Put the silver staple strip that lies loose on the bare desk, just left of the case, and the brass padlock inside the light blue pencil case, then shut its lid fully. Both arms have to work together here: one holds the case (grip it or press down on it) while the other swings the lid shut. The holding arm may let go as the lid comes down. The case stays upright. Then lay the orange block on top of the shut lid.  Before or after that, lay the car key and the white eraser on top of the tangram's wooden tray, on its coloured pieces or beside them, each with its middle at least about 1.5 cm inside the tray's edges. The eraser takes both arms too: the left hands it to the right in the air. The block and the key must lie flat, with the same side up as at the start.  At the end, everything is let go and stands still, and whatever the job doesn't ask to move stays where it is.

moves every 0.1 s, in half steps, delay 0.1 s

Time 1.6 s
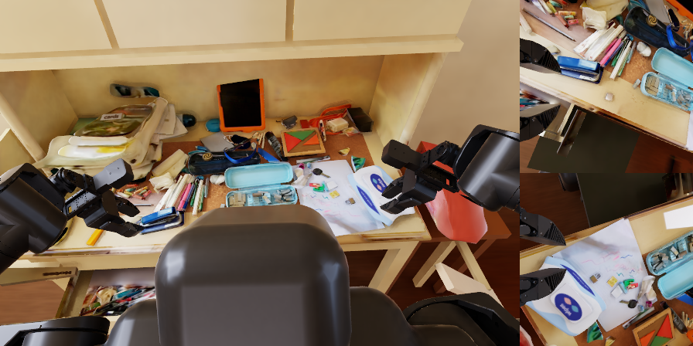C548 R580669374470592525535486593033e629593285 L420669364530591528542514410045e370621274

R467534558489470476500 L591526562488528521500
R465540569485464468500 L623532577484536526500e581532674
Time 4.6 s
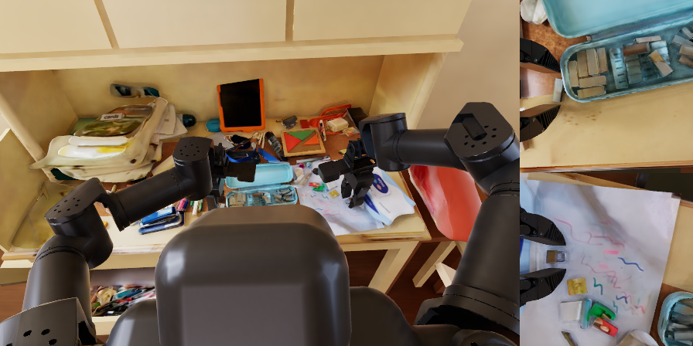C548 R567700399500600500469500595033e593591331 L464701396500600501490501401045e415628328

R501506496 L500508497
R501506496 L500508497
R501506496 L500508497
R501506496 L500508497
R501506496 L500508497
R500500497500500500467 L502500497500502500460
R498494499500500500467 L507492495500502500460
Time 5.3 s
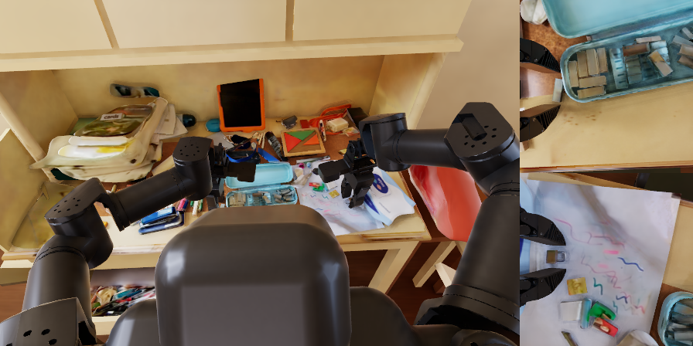C548 R567700399500600500469500595027e593591331 L464700396500600500490500401037e415628328

R498496499500500500474 L504494495499502502463
R500498497498500499481 L501496496499500502469
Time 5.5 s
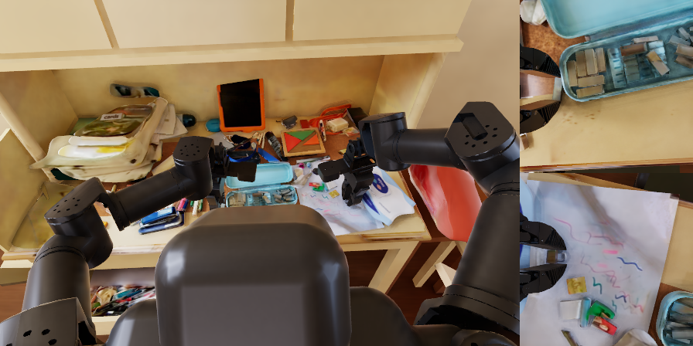C548 R567699399500600500469499595020e593591331 L465700395500600500489500401032e415628328

R501486498498500499481 L500482500500510500469
R501474498500500500481 L499468502503522500469
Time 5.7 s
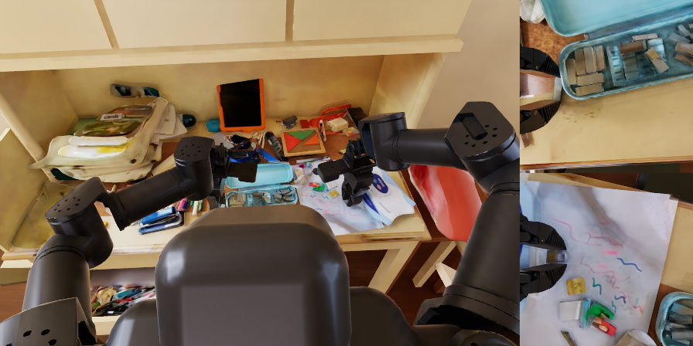C548 R567699399500600500469500595020e593590331 L465700395500600500487500401032e415628328

R502458501 L503444505506544502490
R503450500 L510428503508560503490
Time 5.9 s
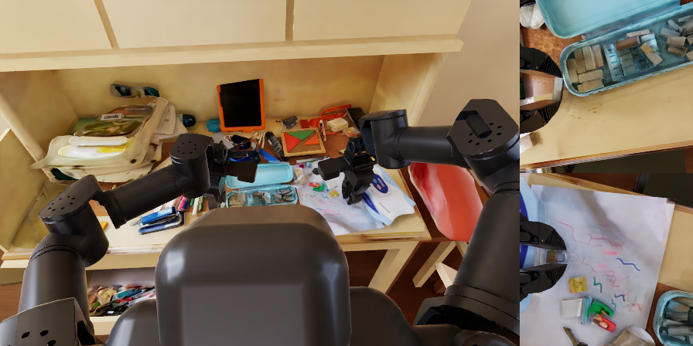C548 R567696399500600500469500595020e593589331 L465696395500600501476501403032e413626328

R500454503 L552444511513576503490
R500464500 L590472515513586503490
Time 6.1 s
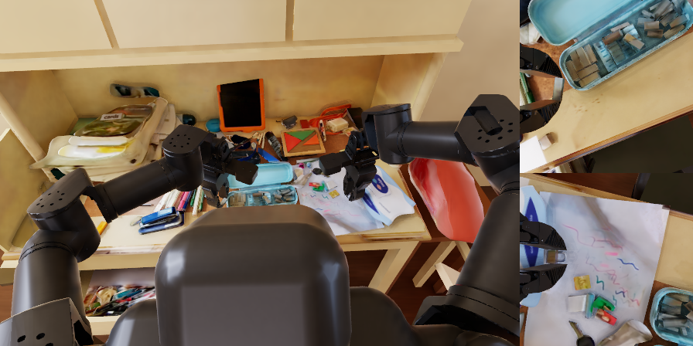C548 R567690399500600500469500595020e595586329 L470689396500600506446505416032e413621329

R501482498 L610492513512588504490
R500492500 L607494519513584506490
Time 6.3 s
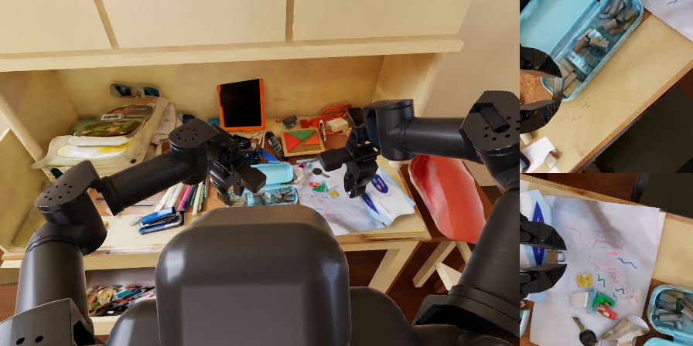C548 R567688399500600500469500595020e595585329 L480688396501600508426506433032e417620331

L577516516509560505490
L547538512505538504490
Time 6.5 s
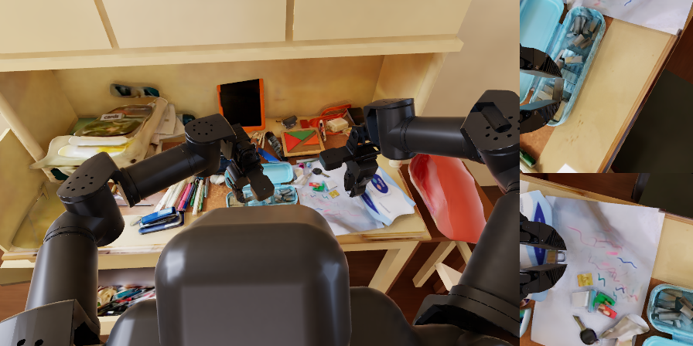C548 R567688399500600500469500595020e595585329 L491689397503599512410508457032e425618334

L514544508503516502490
L500538503
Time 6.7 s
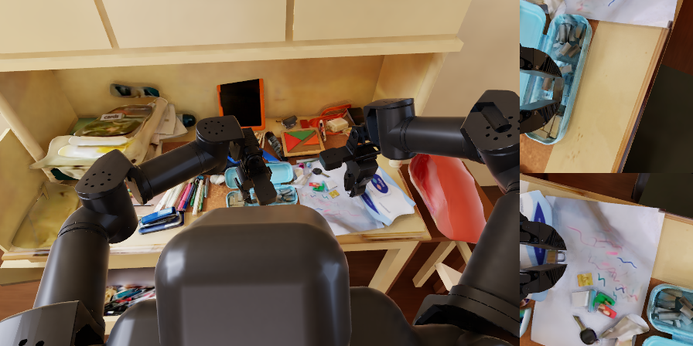C548 R567688399500600500469500595020e595585329 L495693398504599514406508467032e430618335

L493520502
L497506500
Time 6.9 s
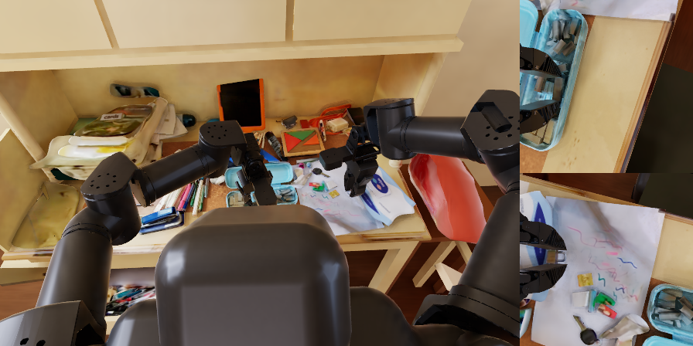C548 R567688399500600500469500595020e595584329 L494696398503599514406508468032e431619335

hold
hold
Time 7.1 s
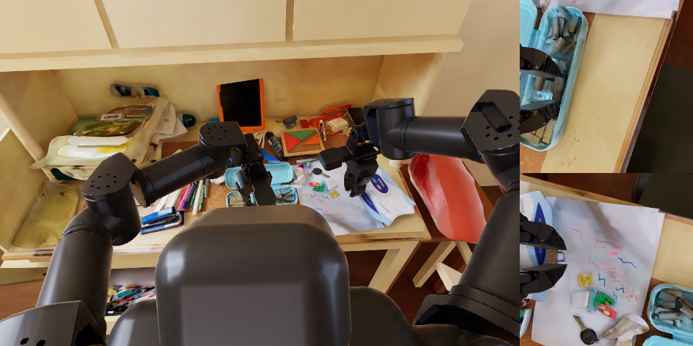C548 R567688399500600500469500595020e595584329 L494696398503599514406508468032e431619335

L500500500500500500514
L500498500500500500508
R484500500500502500490 L500488500495490496505
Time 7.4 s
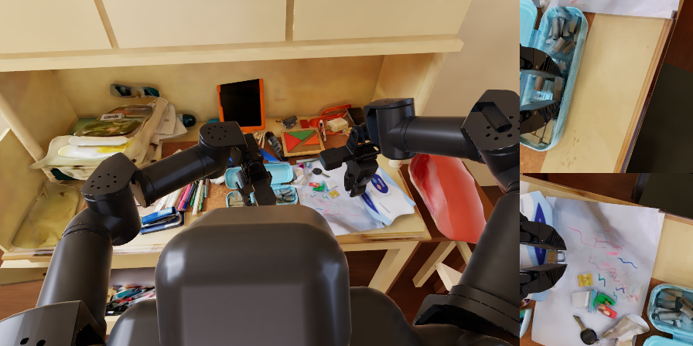C548 R567688399500600500469500595020e595584329 L494696398503599514406508468036e431619335

R469500501500504500490 L500480500492478491500
R435500502500504503490 L494466501487456482500
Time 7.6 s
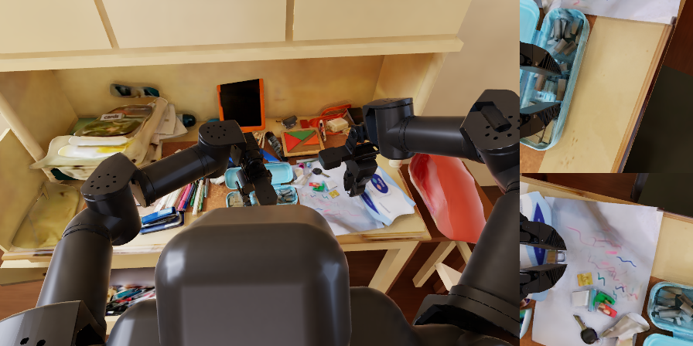C548 R564687399500600500471500596020e594584329 L495694398505599511409510460039e430620334

R413502503501506506490 L488458498480440474500
R388502503501508506490 L465470495475428467500
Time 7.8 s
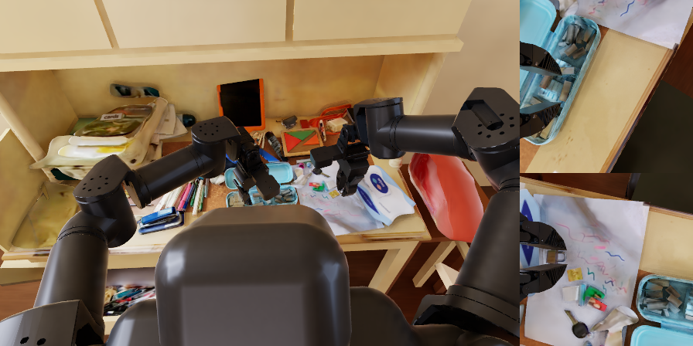C548 R559687400499600500473499596020e591584331 L494691398510599507417513446039e427621334

R377502504499510504490 L446486490472422465500
R367500504501508506490 L429500487472418465500
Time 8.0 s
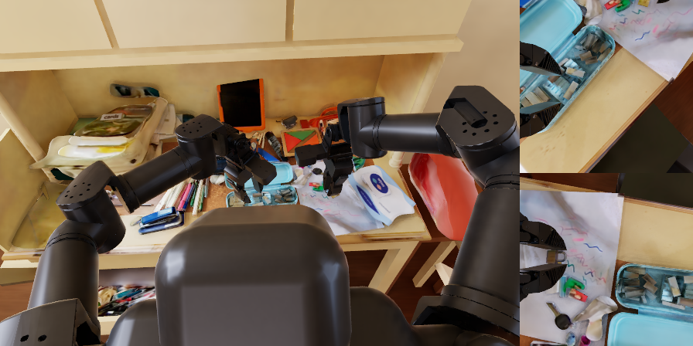C548 R543687400497600500478499597020e584585334 L488689397524597501444515419039e418624330

R371500507501510506490 L430502488473420463500e422560443
R373500506501510506490 L433504488475426467500e438560443
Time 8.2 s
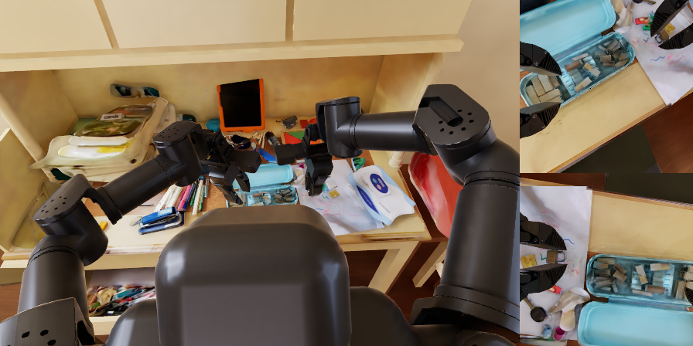C548 R534687400495600500480499598020e578586337 L482689397533594501465513407039e412627326

R373502506501510506490 L443506488477432468500
R402522504501508506490 L459502490485452478500
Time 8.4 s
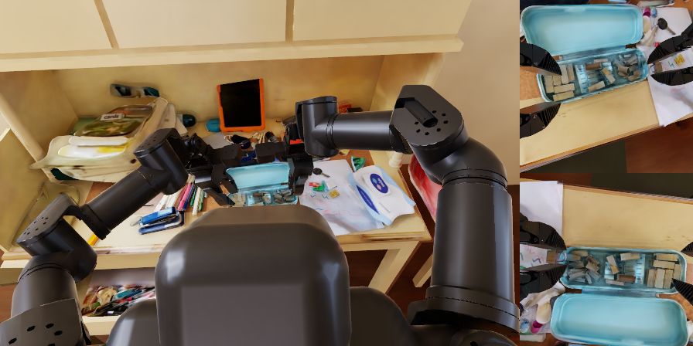C548 R521687401493600500484498599020e570588339 L476689396544590503493507401039e406633321

R431542504502506504490 L469502493488470486500
R472548503 L488498498495486493500
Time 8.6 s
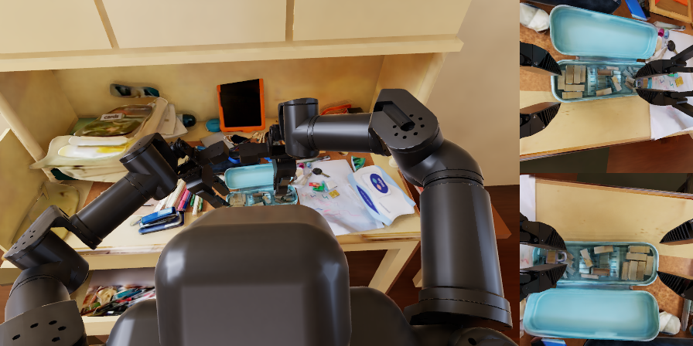C548 R510691401491600502488497599020e563592341 L471690395550586505510500401039e402636317

R487540500 L494498501
R500522503
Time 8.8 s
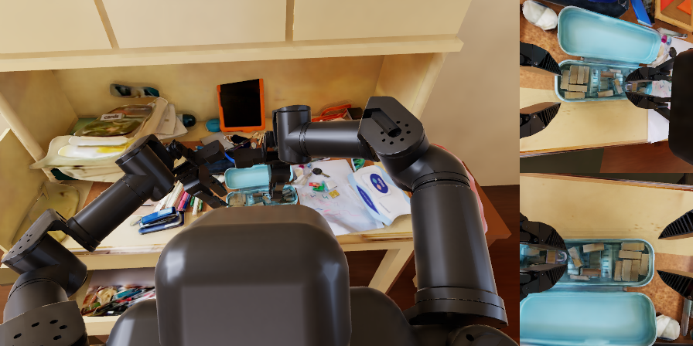C548 R509694401491600501488498599020e561595341 L471690395551586506512500401039e401636316

R500510500e504516501
R499502502e504512501
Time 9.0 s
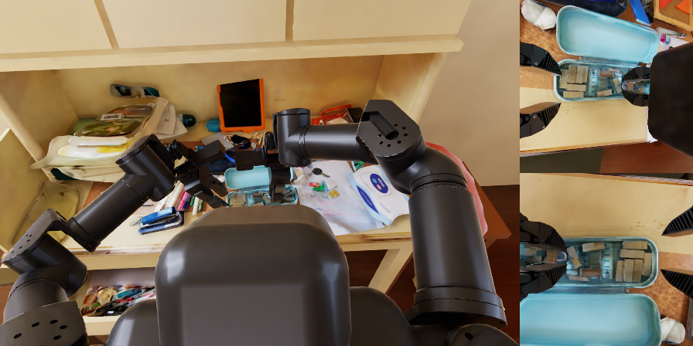C548 R509695402491600502488497599020e561597341 L471690395551586506512500401039e401637316

R498502499
R498502499
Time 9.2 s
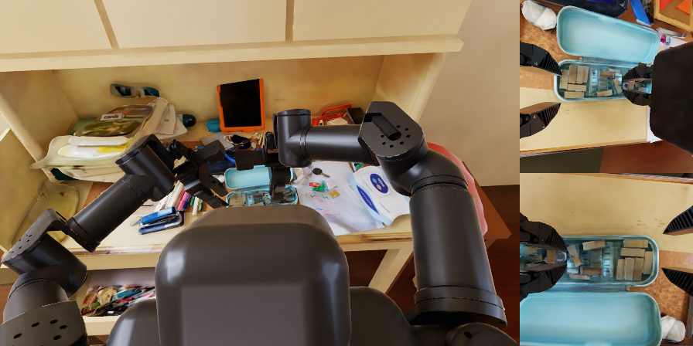C548 R509696402491600502488497599020e562597341 L471690395551586506512500401039e401637316

hold
hold
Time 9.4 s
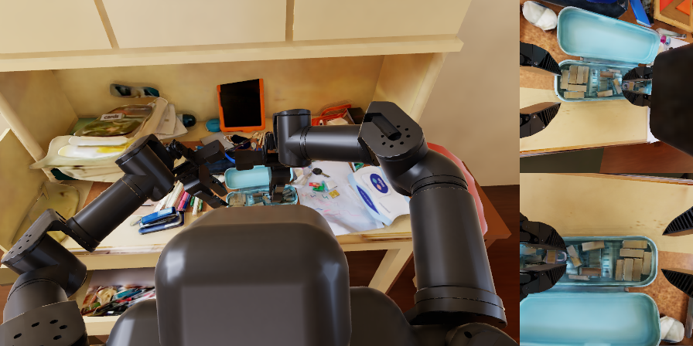C548 R509696401491600501488497599020e562597341 L471689395551586506512500401039e401636316

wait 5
R500498500500500500514 L500500500500500500461
R500494500500500500510 L500500500500500500461
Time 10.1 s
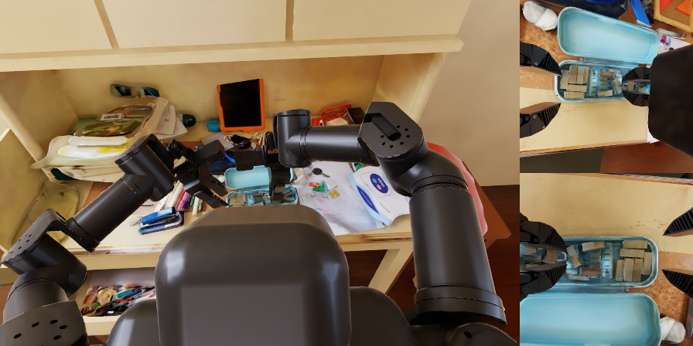C548 R509696401491600501488497599020e562597341 L471689395551586506512500401034e401636316

R500482500507494501508 L500500500500500500472
R499470502515490504500 L500500500500500500492
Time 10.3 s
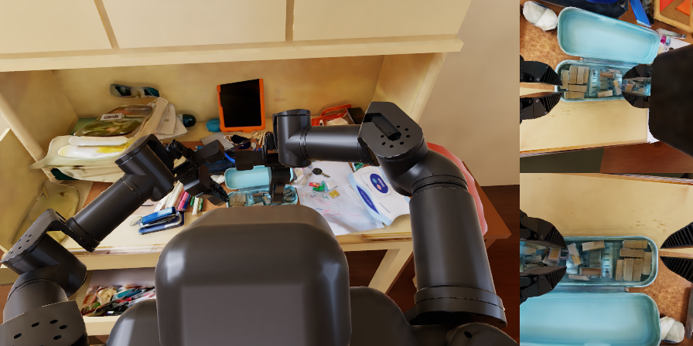C548 R509695401491600502487496599027e562597341 L471689395551586506512500401004e401636316

R503450510529480508500 L500510500
R505436517541472512500 L498518499
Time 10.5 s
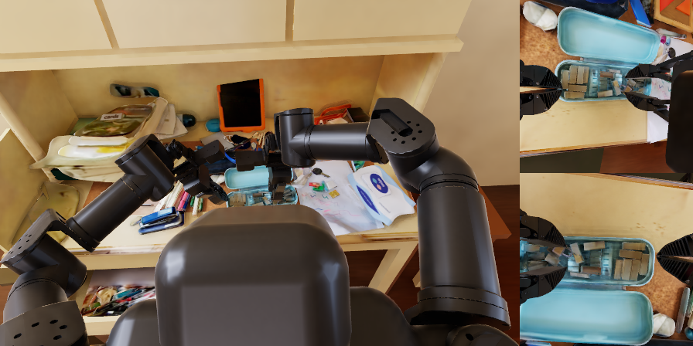C548 R509690403488598513480484597028e569592340 L471690395551586507513500401000e401637316

R515444542550464514500e596484472 L498524499
R527462565554460515500e592508471 L498526499498498499500
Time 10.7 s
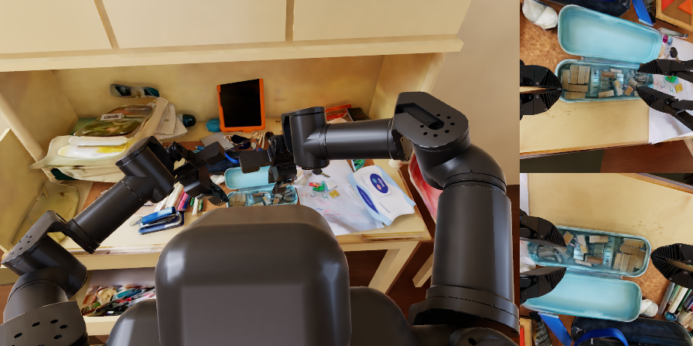C548 R509685407482595526472470591028e576590338 L471691395551586507513500401000e401637316

R534474576554462515500 L498522499
R539480582554464515500 L501514498
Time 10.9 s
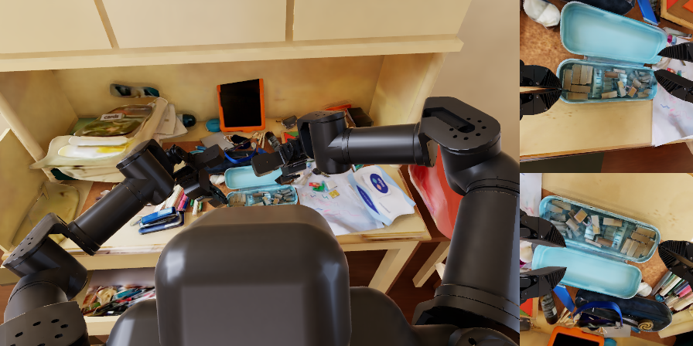C548 R512679417468583546459444572028e586592335 L470695395551586507514499401000e401638315

R541484586554464515500 L502506501
R549486590554466512500 L502506501
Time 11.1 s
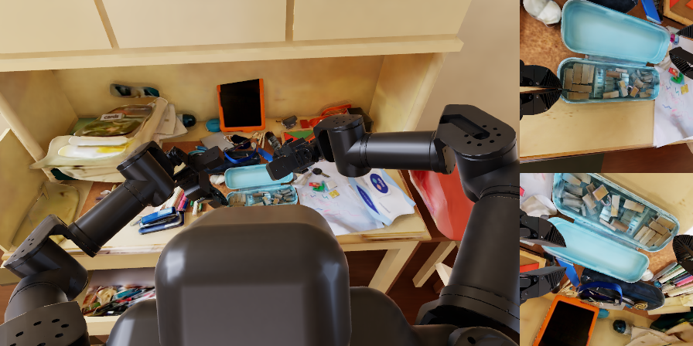C548 R514677424458573554455432558028e590594333 L470695395551586507514499401000e402639315

R540496588547470512500 L502504501
R534506586542472511500
